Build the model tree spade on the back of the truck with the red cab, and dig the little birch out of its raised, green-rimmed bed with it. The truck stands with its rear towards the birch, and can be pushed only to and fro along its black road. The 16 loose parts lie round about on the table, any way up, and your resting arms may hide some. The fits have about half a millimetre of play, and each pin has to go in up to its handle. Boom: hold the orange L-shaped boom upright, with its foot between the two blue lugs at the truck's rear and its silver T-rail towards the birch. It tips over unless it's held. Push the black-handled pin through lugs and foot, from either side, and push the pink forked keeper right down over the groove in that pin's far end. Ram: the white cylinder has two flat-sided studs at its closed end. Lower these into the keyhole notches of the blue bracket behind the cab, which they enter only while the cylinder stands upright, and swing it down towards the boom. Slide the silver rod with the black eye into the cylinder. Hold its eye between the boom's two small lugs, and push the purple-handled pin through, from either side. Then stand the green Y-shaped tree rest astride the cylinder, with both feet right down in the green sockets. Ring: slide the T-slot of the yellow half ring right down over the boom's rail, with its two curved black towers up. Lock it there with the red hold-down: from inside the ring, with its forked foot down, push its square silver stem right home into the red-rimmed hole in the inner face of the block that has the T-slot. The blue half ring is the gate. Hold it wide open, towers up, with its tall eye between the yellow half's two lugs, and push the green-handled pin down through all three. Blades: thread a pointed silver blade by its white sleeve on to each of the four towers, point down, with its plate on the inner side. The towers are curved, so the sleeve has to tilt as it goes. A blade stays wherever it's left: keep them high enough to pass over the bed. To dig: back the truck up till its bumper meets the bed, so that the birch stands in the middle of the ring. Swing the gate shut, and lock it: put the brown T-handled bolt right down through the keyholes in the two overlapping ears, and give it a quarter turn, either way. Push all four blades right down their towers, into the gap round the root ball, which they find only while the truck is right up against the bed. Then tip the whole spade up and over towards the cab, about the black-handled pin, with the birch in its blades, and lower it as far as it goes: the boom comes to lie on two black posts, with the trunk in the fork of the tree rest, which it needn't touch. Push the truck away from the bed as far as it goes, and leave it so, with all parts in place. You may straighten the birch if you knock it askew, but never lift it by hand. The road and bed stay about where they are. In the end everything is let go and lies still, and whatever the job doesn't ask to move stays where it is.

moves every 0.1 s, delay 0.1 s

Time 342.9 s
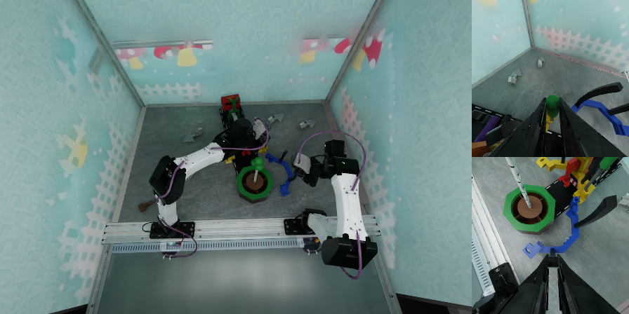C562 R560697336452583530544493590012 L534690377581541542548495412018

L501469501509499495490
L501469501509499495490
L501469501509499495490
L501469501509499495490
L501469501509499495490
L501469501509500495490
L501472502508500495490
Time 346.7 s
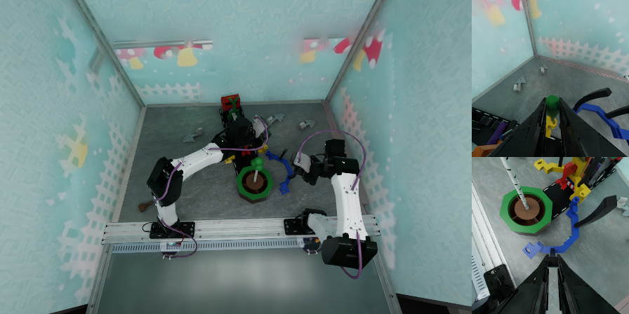C562 R560697338452582532544490589012 L534684378582535546549500413018

R497507502 L501496501
R497507501 L501496501
R498507501 L501496501
R498507501 L501496501
R497507500 L500497500
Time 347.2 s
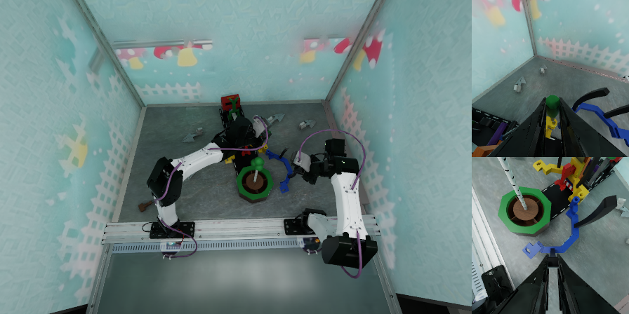C562 R560697338452581533544490589012 L534683378582534546549500413018

R497507500
R498507500
R498507500
R498507500
R497507500
R497507500
R498506500
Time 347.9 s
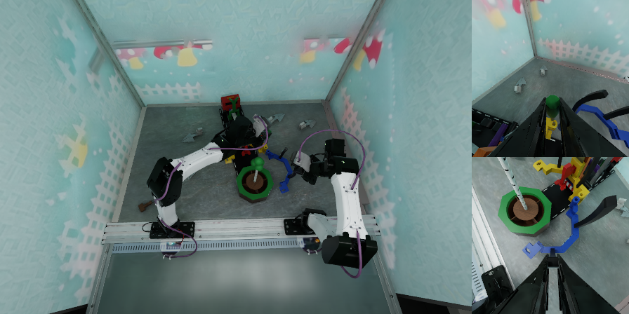C562 R560697338452581533544490589012 L534682378582534546549500413018

R498504501
R498504501
R498504501
R498504501 L500502500
R498504501 L500503500
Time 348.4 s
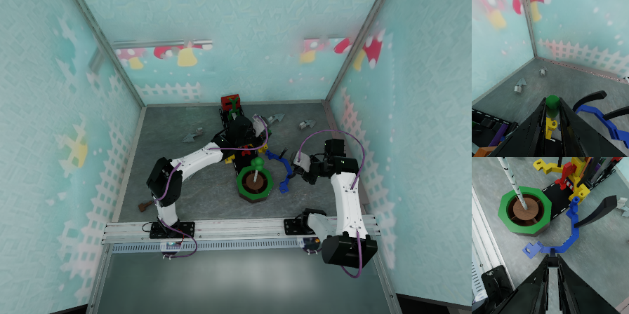C562 R560697338452581532544490589012 L534682378582533546549500413018

R498504500 L500503500
R498504500 L500503500
R498504500 L500503500
R498504500 L500503500
R498504500 L500503500
R498504500 L500503500
R497504500 L500503500
R497505500 L500503500
R497505500 L500503500
R498505500 L500503500
R498504500 L500503500
R498504500 L500503500
R498504500 L500503500
R498504500 L500503500
R498504500 L500502500
R498504500 L500503500
R498503500 L500502500
R498502500 L500502500
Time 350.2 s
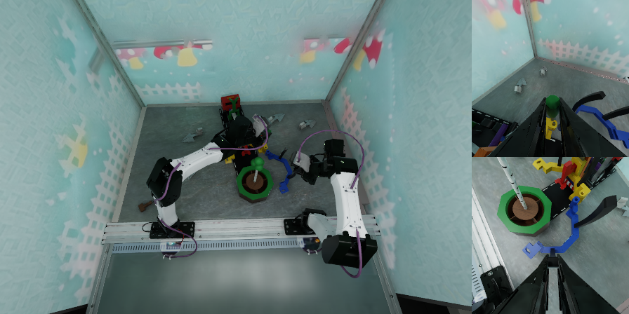C562 R560698339452581532544490589012 L534682378582533546549500413018

R498501500 L500502500
L500502500
L500502500
L500502500
L500502500
L500502500
L500502500
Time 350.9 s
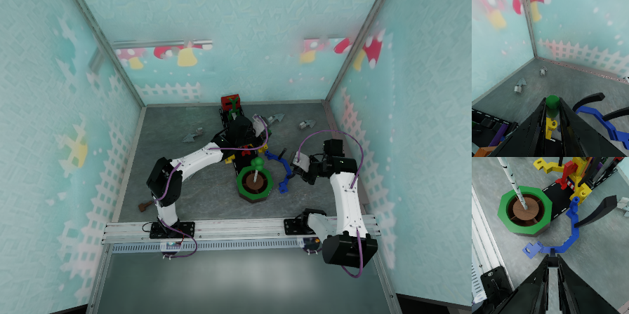C562 R560698339452581532543491590012 L534682378582533546549500413018

L500502500
L500502500
L500502500
L500502500
L500502500
L500502500
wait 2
R501500501
R502499502
R502499502
R502499501
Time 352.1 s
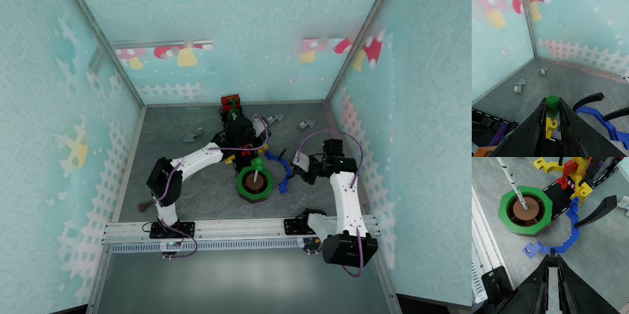C562 R560699339451582531544492590012 L534682378582534546549500413018

R501498501
R501497500
R501497501
R501497501
R501497501
R501497500
R501497500
R501497500
R501498501
R501498501
R501498501
R501498501
R501498501
R501498501
R501498501
R501498501
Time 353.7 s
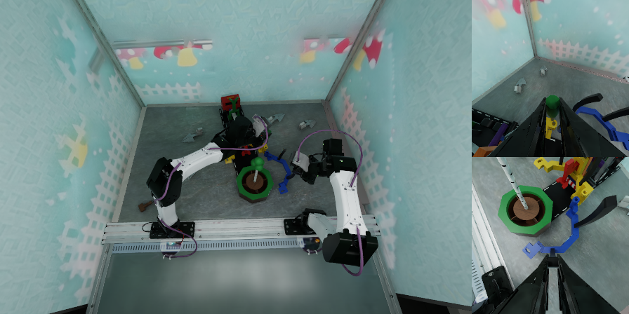C562 R560699339451582530543492590012 L534682378582534546549500413018

R501498501
R501498500
R500498500
R500498500
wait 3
R499498502
R499498503
R499498504
R498498505
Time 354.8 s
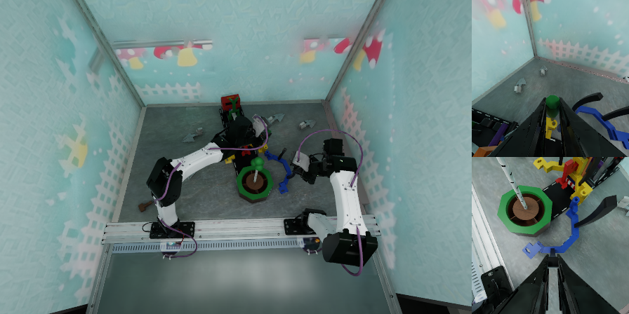C562 R560699339451582531543492590012 L534682378582534546549500413018

R497499505
R497499506
R498500506
R498501505
R498502505
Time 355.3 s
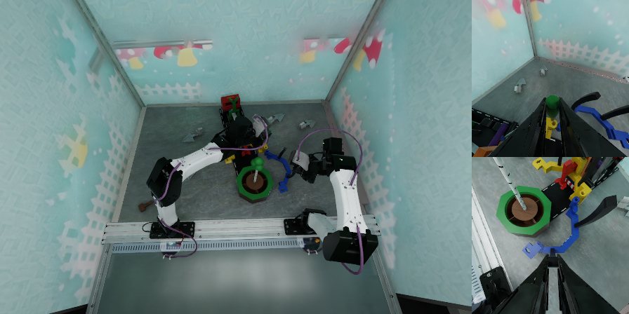C562 R560699340451582531543492590012 L534682378582534546549500413018

R498503504
R497504504
R497504503
R497503503499501499490
R498502504498501499490
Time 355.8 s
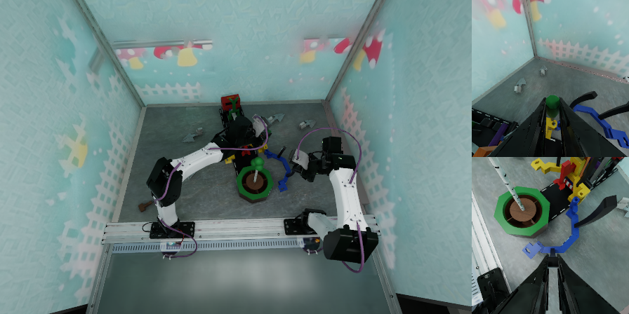C562 R559699341451581531543492590012 L534682378582534546549500413018

R498501504497501499490
R499500504497501498490
R499498504497501498490
R499498503498501498490
R500499503497501498490
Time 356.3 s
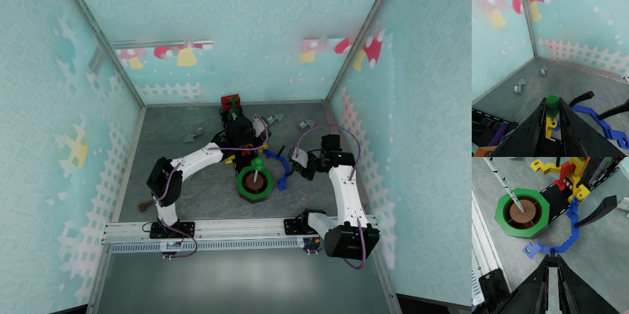C562 R559699343451582529543494590012 L534682378582534546549500413018

R499499503497501497490
R499498504497501497490
R499498504497501497490
R500499504497501497490
R500499504497501498490
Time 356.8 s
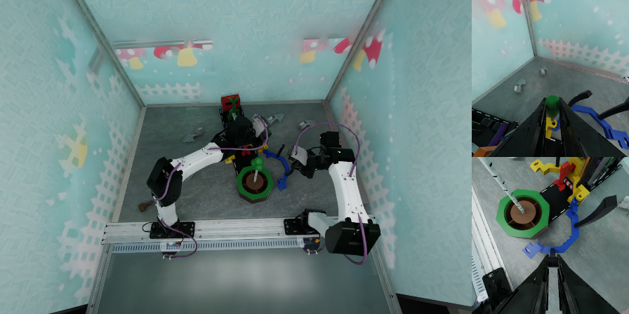C562 R558698344451583527543496590012 L534682378582534546549500413018

R500498504497501497490
R499497505497501497490
R499496505496501497490
R499496506496501497490
R499496505496501497490
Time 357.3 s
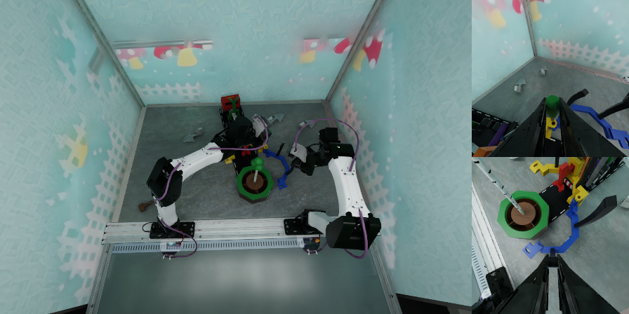C562 R558697345451584524543499590012 L534682378582534546549500413018

R499496505496501497490
R500497502497501497490
R500498500498501497490
R501499498499501497490
R501500498499501497490
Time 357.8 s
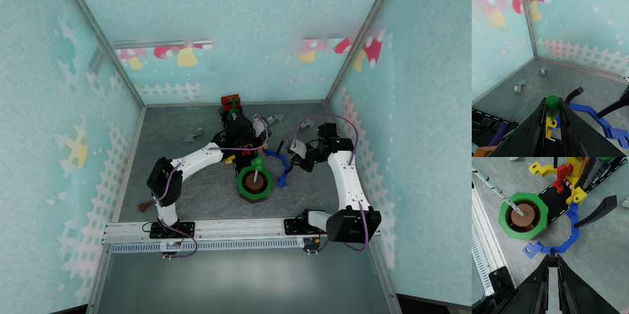C562 R558695347452585522543502590012 L534682378582534546549500413018

R501500498499501497490
R501500498499501497490
R501500498499501497490
R501500498499501497490
R501500498499501497490
hold
R501500498
R502500498
R502500498
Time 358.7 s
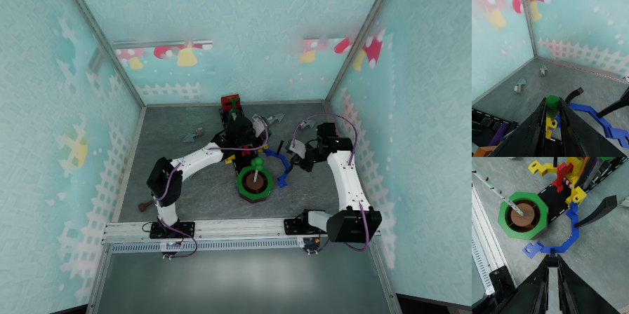C562 R557695347453586521543501590012 L534682378582534546549500413018

R502501498
R501501498
R501501498
R501501498
R501501498
R501501498
R501501498
R501501498
R501501498
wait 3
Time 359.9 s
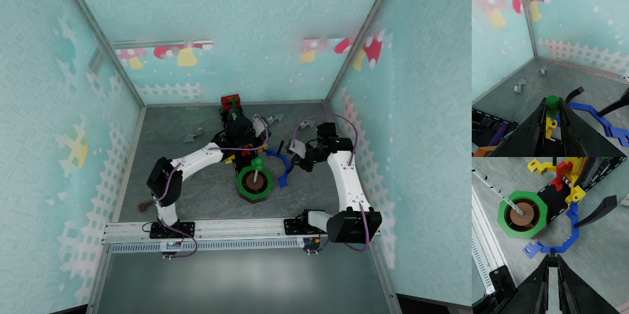C562 R558695347454586522544501590012 L534682378582534546549500413018

hold
R499501498 L500503499
R498501497 L500506499
R498501497 L500509498501501500490
R499501498 L501510498
R499501499 L501508498
L502506498503500499490
L502503498503501499490
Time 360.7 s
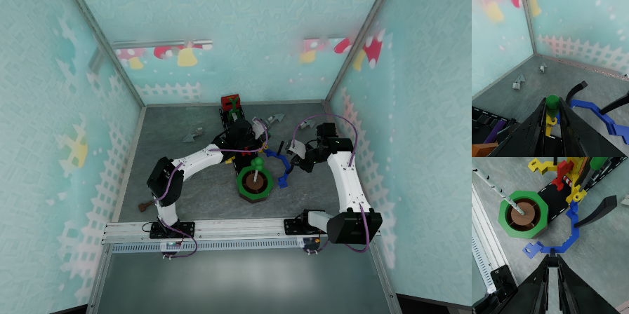C562 R558695346455586521544501590012 L534686377582535545549500413018

L502503498503501500490
L502503499504500500490
L502502499503500500490
L502502499503500500490
L502499500503500500490
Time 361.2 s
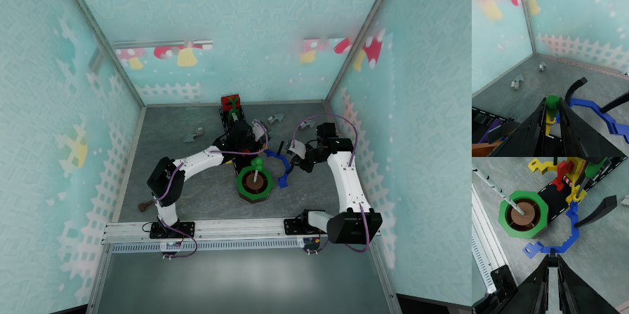C562 R558695346455586521544501590012 L534689376582535545548500412018

L501498501503500499490
L500499501503500500490
hold
hold
hold
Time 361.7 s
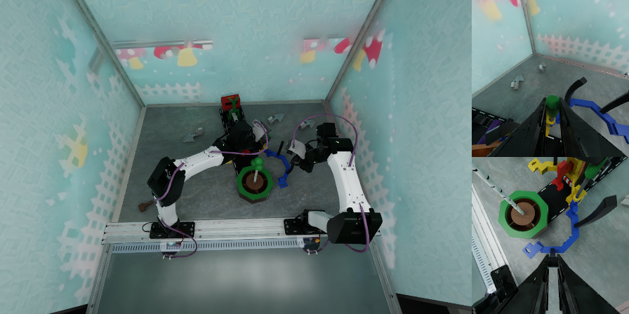C562 R558695346455586521544501590012 L534689376582534545548500412018

hold
hold
hold
L500498501
hold
hold
